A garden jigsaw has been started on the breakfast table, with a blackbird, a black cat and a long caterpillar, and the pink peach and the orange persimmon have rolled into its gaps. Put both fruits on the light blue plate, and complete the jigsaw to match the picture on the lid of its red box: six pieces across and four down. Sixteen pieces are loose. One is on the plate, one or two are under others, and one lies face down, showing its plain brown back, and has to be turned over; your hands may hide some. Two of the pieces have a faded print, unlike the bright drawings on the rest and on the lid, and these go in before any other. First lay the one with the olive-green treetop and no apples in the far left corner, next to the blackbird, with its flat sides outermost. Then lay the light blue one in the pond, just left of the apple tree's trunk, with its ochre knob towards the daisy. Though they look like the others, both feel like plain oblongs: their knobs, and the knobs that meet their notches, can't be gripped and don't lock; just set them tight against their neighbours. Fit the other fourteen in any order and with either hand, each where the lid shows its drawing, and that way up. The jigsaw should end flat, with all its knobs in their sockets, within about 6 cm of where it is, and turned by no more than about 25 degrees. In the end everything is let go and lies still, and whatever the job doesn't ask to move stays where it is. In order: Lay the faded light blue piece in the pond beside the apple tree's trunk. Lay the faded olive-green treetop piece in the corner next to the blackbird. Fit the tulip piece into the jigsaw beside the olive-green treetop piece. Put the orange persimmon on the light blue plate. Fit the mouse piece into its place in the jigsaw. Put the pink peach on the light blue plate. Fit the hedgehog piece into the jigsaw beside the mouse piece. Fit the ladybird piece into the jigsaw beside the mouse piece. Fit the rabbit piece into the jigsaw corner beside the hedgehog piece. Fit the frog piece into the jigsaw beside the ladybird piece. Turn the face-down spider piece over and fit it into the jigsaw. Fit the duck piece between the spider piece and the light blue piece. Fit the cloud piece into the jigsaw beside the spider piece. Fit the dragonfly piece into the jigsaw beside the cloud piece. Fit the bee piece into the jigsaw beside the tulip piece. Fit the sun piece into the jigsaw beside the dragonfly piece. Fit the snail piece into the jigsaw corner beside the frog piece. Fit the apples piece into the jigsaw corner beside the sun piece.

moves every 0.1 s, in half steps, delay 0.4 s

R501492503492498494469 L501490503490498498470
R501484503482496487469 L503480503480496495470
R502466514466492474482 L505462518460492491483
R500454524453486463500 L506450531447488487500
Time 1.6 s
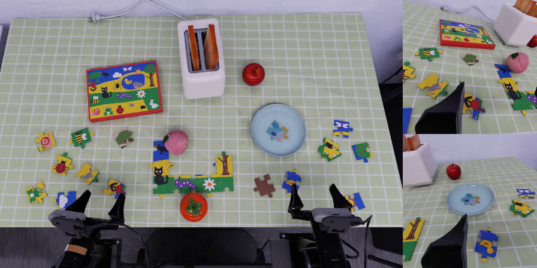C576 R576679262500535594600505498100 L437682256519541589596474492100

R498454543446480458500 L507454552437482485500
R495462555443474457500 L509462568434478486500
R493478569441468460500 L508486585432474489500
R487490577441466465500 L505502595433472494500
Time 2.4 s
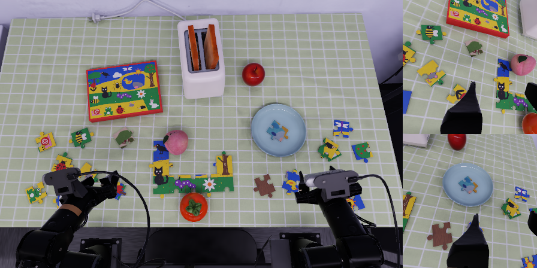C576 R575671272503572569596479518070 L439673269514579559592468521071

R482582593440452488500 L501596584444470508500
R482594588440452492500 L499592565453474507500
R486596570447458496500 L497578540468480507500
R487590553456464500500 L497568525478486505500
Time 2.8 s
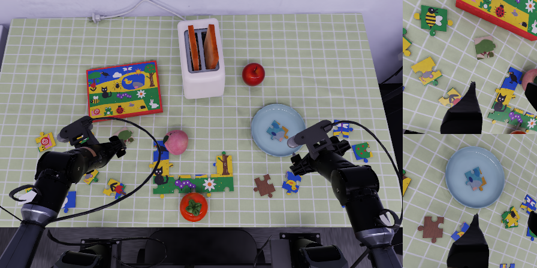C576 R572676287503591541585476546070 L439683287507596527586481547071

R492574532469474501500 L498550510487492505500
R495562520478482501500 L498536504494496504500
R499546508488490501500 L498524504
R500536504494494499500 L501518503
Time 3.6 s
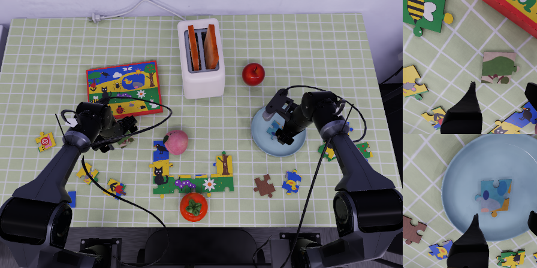C576 R568701304499600500563501578070 L439703299500600499578500562071

R500508500 L500506496
R500508500 L499506497
R502506501
R501504498
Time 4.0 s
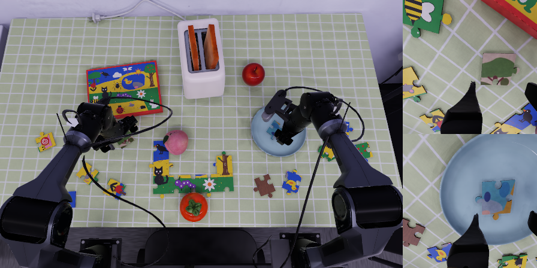C576 R568703304499600499563501578070 L439704299500600500578500562071

hold
hold
hold
hold
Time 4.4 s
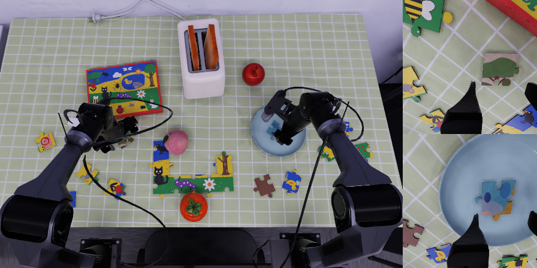C576 R568704304499600499562501578070 L439705299500600499578501562071

R500516500501500503500 L499512502500502500500
R500534500501498503500 L498526505500506500500
R500544500 L498534505
R502542501 L498534504
R502532501 L497524501
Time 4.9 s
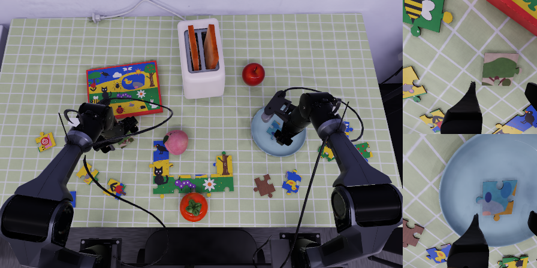C576 R568704304499600498562502579070 L439705299499600499578501562071

R501522503 L497516501
R502512501 L499508502
R502512501
R501510498
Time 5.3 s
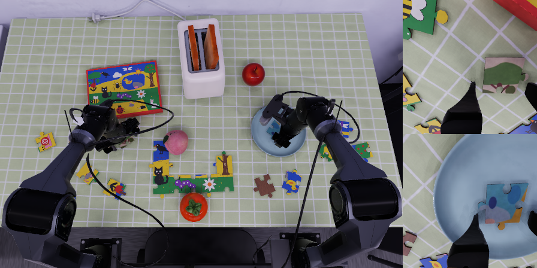C576 R568711304499600499560502580070 L439710299499600498579501562071

R501510498
R501510498
R501510498
R501510498
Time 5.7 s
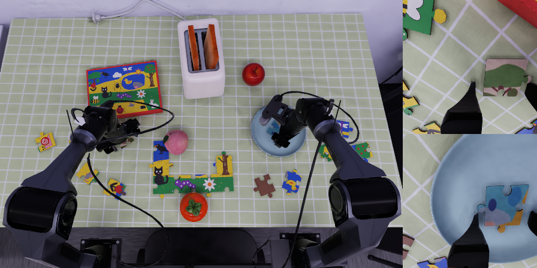C576 R568711304499600499560501580070 L439711299500600499579501561071

R501510498
R501510498499500502471 L500502500498500499471
R501508498499500502471 L500502500498500499471
R500510496497500501483 L499500497498500499484
R502508495498500499493 L499500497498500499493
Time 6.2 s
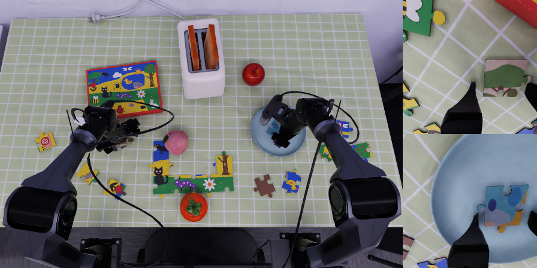C576 R568711304499600499561501580070 L439711299499600499580501561071

R502508495498500499493 L499500497498500499493
R501508494498500499493 L499500497498500499493
R501508494
R502508495
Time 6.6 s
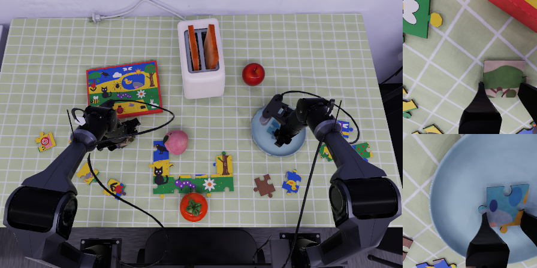C576 R568711305498600500560501580048 L439711300500600500580500560049

R501508494
R501508494
R502508495
R501508494
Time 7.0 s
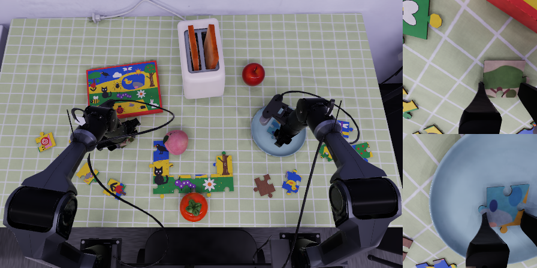C576 R568711305498600501560501580048 L439711300500600500580500560049

R501508494 L499484493499502502490
R502508495 L499466488499504502490
R502508495 L499454462500516500490
R501508494 L504444443504528500490
R501508494 L537456433507554499490
R502508495 L571474431505576498490
R501508494 L588486470505578498490
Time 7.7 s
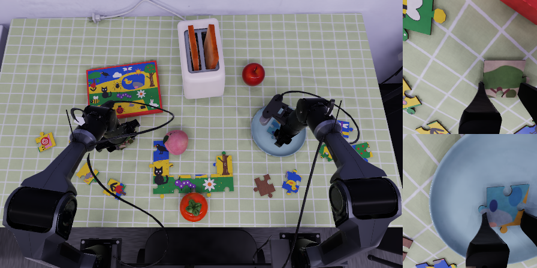C576 R568711305498600501560501580048 L439710298500600497581502559049

R501508494 L588488505507570499490
R501508494 L565500525507548499490
R502508495 L548514530508532497490
R502508495 L529518522507518499490
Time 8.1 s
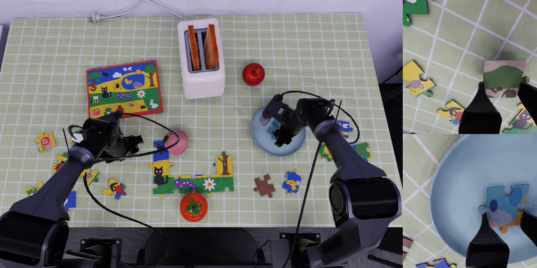C576 R568711305498600501560501580048 L444705286499600495594502534049

R502508495 L520512518508512497490
R501508494 L515500520510506498490
R501508494 L513494519510504498490
R502508495 L512492517508504497490
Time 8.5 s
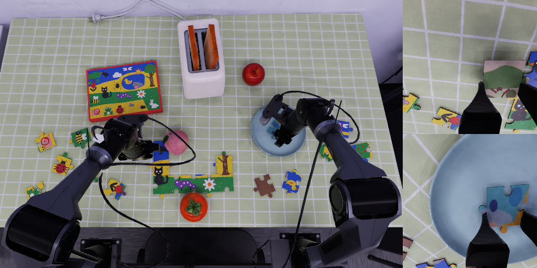C576 R568711305498600501560501580048 L454707287498600495600502508049

R502508495 L512490517510504498490
R501508494 L512490517510504498490
R501508494 L510490516510502498490
R501508494 L509490515508502497490
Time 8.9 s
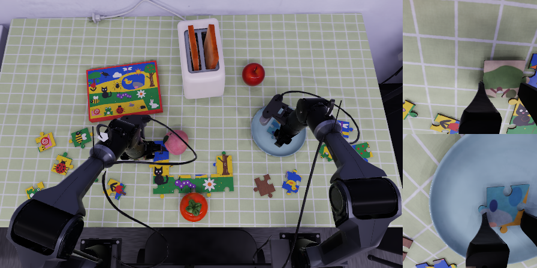C576 R568711305498600501560501580048 L454709287498600494600502506049

R502508495 L506490511505502498490
R502508495 L504492506
R501508494 L501494503
R502508495
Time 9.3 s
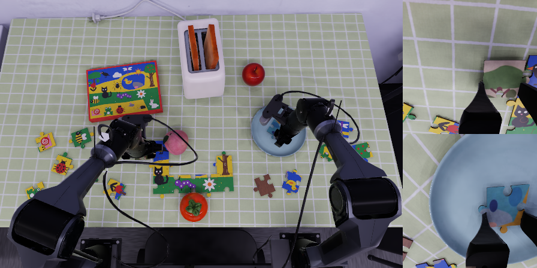C576 R568711305498600501560501580048 L455709288499600496600501505049

R502508495
R501508494
R501508494
R502508495 L500504500
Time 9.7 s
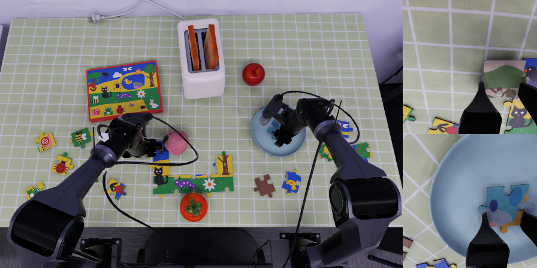C576 R568711305498600501560501580048 L456708289499600498600501505049

R502508495 L503508499
R501508494 L503510499
R501508494 L503512499
R502508495 L501512498
R502508495 L500512496
R501508494 L500514496
R502508495 L500512496
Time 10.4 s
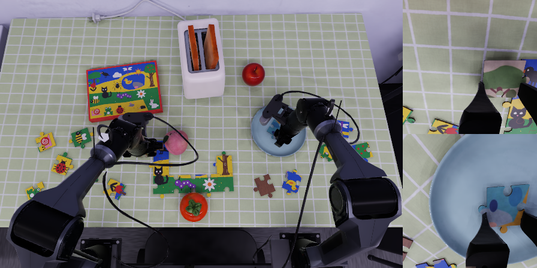C576 R568711305498600501560501580048 L456708290500600499600500504049

R502508495 L501512494
R501508494 L501512494
R501508494 L500512496
R501508494 L498510495
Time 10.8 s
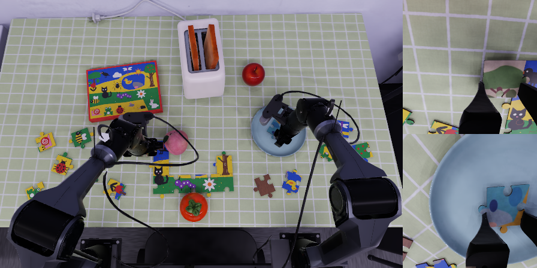C576 R568711305498600501560501580048 L457708290500600500600500504049

R502508495 L498506495
R502508495 L497504497
R502508495 L499502497
R501508494
R501508494
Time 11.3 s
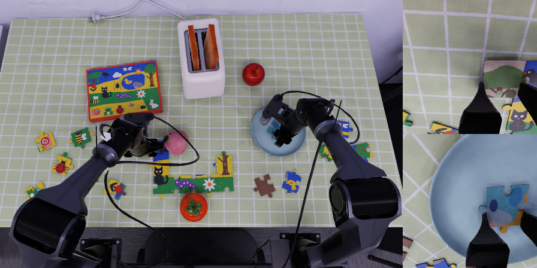C576 R568711305498600501560501580048 L457710290500600499600500503049

R501508494
R502508495 L499502497
R501508494
R501508494
R502508495 L500500500
R502508495
R501508494
R502508495
R502508495
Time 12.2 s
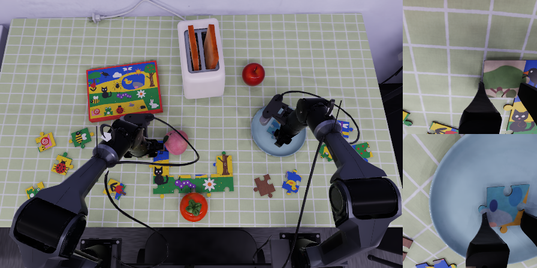C576 R568711305498600501560501580048 L457710289499600498600501504049

R501508494
R501508494
R502508495
R502508495
R501508494 L500500500500500500514
R501508494 L500500500500500500509
R501508494 L500500500500500500505
R502508495
R502508495
R502508495
R501508494
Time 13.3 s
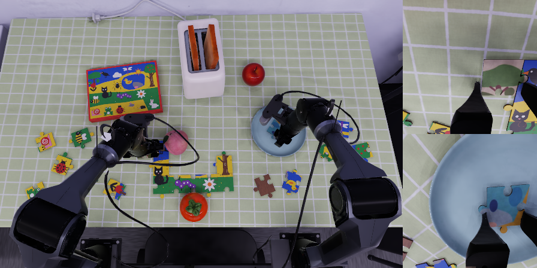C576 R568711305498600501560501580048 L457710289500600498600501504059

R501508494
R501508494
R502508495
R501508494
R501508494
R501508494
R502508495
R501508494
R499490493 L497482497500504500511
R497474492496502500490 L495466496500508500511
R479452484496510500490 L487460485500532500506
R462428478498518499504 L478460477500552500500
R431434469500532500500 L466472465501580498500
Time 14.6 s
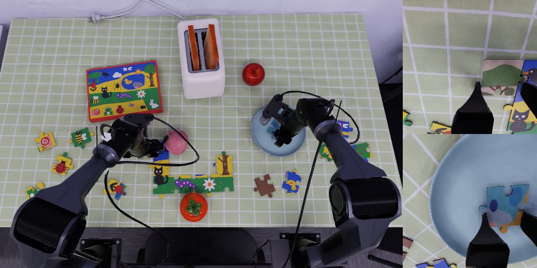C576 R568711305498600501560501580048 L457710289500600498600501504060

R407448462503540499490 L455486453498598499500
R382468446503552499490 L451492449498610499500
R367478431501562498504 L453494448501614498500
R358482427503566499500 L455494453502612496500
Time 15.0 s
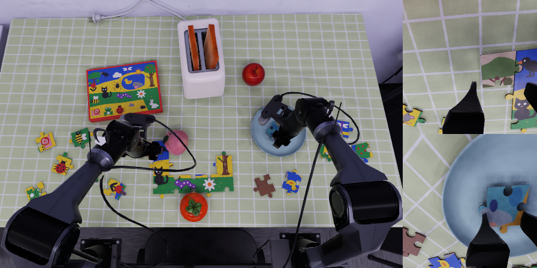C576 R565708302498600498565503576047 L455705287500600500599500486068

R355480428503568499490 L455494453502612496500
R353480431504568500490 L455494453502610496500
R352480433504570500504 L455494453502610496500
R371488446506562501500 L455494453502608496500
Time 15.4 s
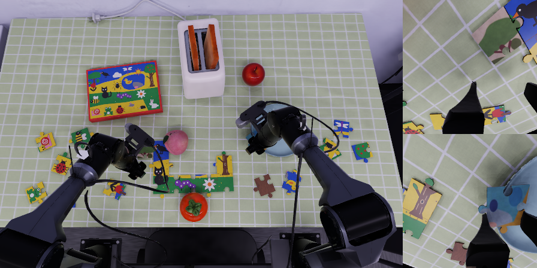C576 R545705293499600497583503555047 L447704278499600497574499433068

R391502455504554500490 L456496452502606496500
R424514470504538500490 L464496459502592496500
R448520483504528500504 L470496464502578496500
R469512497504516502500 L480502476502554496500
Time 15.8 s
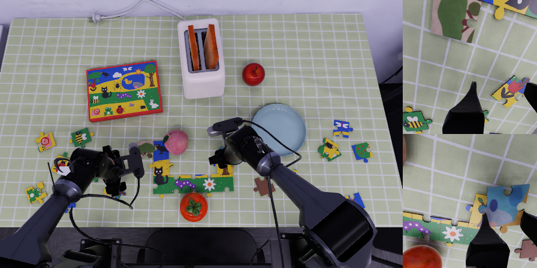C576 R521705281499600498598501522047 L439704269499600498521498402068

R478504505505510502490 L486510483502536496500
R485494509505504502490 L493512492502520496500
R489488510505502502504 L499512497502510496500
R491486509 L501508498
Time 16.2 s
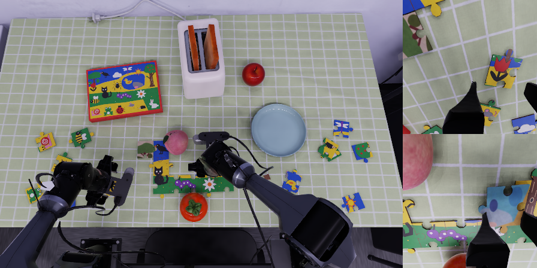C576 R510710274501600497600499501047 L433704262500600498471498404068

R491486509505500502490 L501504498
R491486509 L502502496
R491486509505500502504 L502502496
R492486507 L502502496
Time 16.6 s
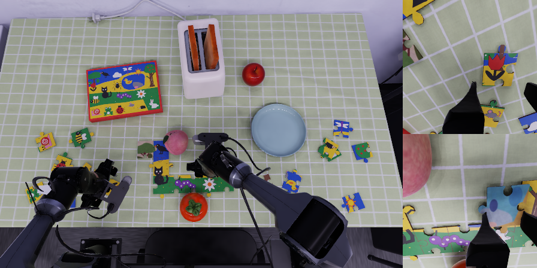C576 R509711274501600497600499498047 L431706261500600500460500408068

R493488506504500502490 L502502496
R497490503 L502502496
R497492501500500500504
R500494500
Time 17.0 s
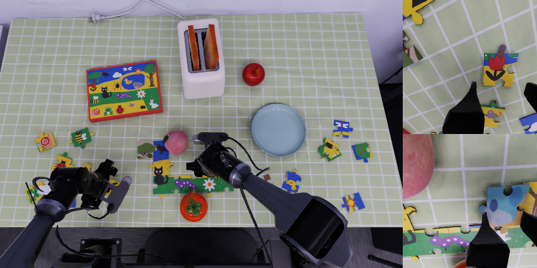C576 R508711275501600498600499497047 L431706261501600500460501409068

R501496498500500500490
hold
R501500498500500500504
R503502497
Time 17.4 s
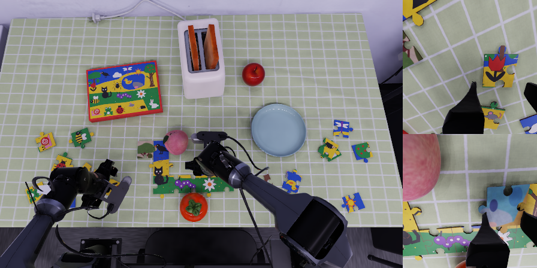C576 R507710276500600500600500497047 L431706261501600500460501408068

R503502497498500499490
R503502497
R503502497498500499504
hold
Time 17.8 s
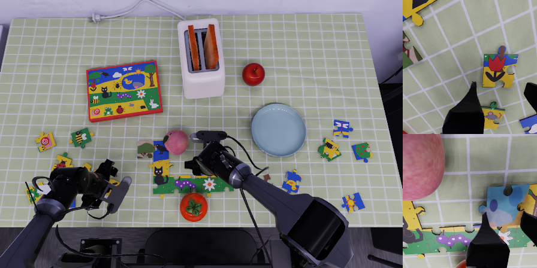C576 R507709276499600500600501497047 L431706261501600500460501408068

R501502498498500499490
R501502498
R501502498500500500504
hold
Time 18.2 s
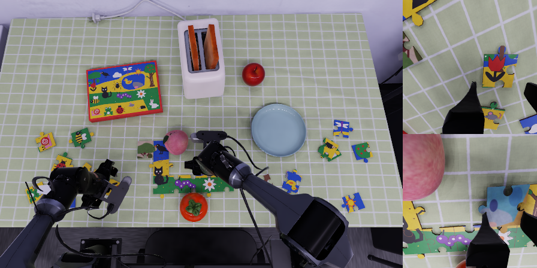C576 R507709276499600500600501497047 L431706261501600500460501408068

R502506496500496500490 L503512497501500503500
R500508496500494500490 L507524494
R499510497500494500504 L506528496
R499508497500494500500 L504526502
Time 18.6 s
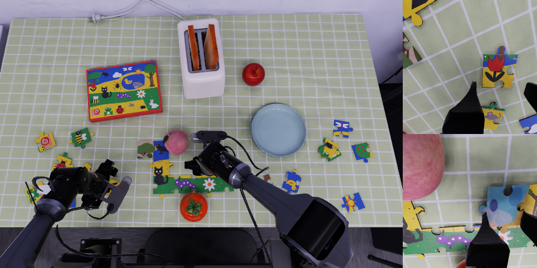C576 R507709276500600500600500497047 L431706261502600500460500408068

R498508499502494501490 L501518507505502502500
R498508499 L500514509
R496506500502496501504 L500508509
R495504502 L500504509
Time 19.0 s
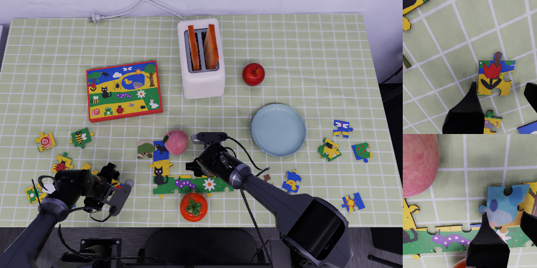C576 R508710275501600499600499499047 L432709259501600498460498408068

R495504502502498501490 L501502507
R496504505 L500502504
R497504503502498501504 L500502504
R498504504 L500502504
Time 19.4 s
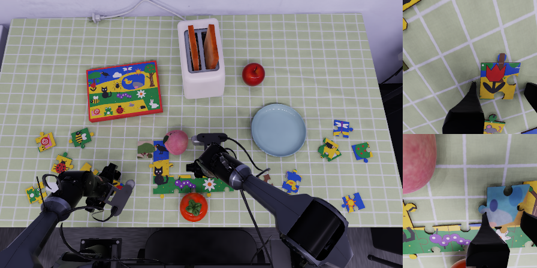C576 R508711274501600499600499500047 L432711259501600499460499408068

R499504502500498500490 L500502504
R502504501 L500502504
R502502501500500500504 L500502504
L500502504
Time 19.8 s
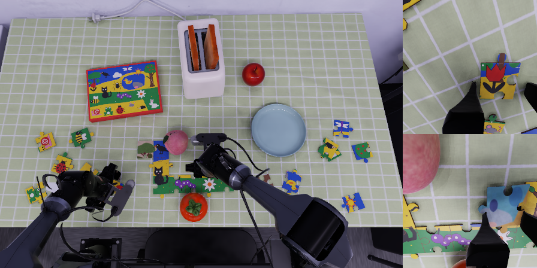C576 R508711275500600500600500500047 L432711259501600499460499408068

R500500500500500500490 L499502506
L500502504
R502500501500500500504 L500502504
L501502507504500502475
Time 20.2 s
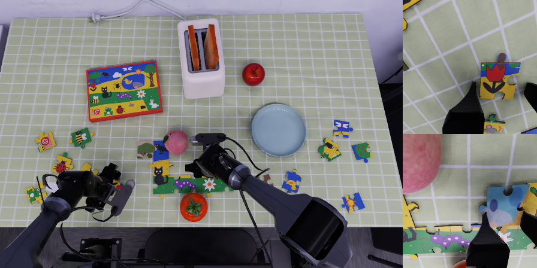C576 R508711275500600500600500501047 L432711259501600499460499408068

R500500500500500500490 L500500504504500502475
L500500504502500501486
R497500501500500500504 L499500502502500501494
L499500502502500501494
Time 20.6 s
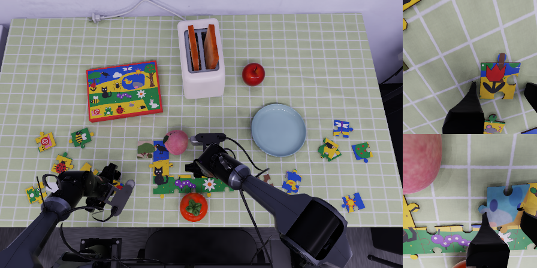C576 R508711275500600500600500501047 L432711259501600499460499408063

R497498501500500500490 L499500502502500501494
L499500502502500501504
R497498501500500500504
hold
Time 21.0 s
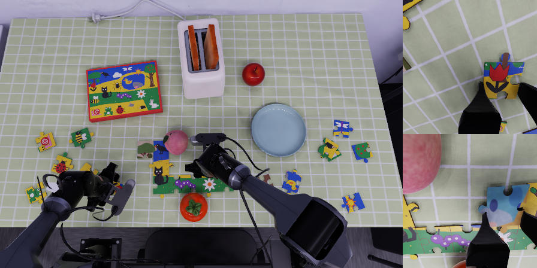C576 R508711275500600500600500501047 L432711260501600500460500408050

R499498502500500500490
hold
R499498502500500500504
R497500501
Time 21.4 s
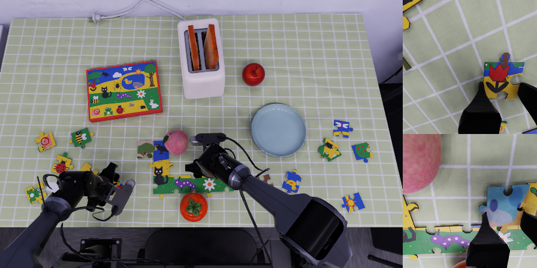C576 R508711275500600500600500501047 L432711260501600500460500408050

R498500499500500500490
hold
R500500500500500500504
hold
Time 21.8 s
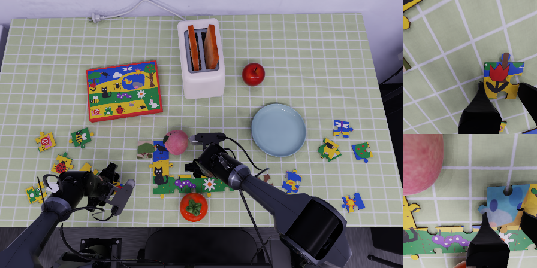C576 R507711275500600500600500501047 L432711260501600500460500408050

R500500500500500500490
hold
R500500500500500500504
R500498500
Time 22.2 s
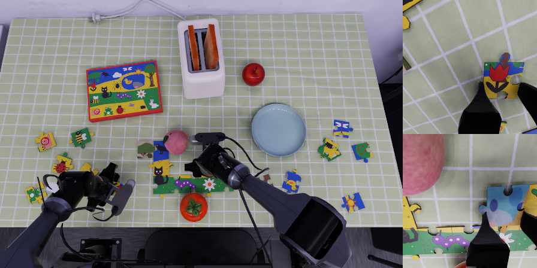C576 R507711275500600500600500501047 L432711260500600500460500408050

R497498501500500500490
hold
R500500500500500500504
hold
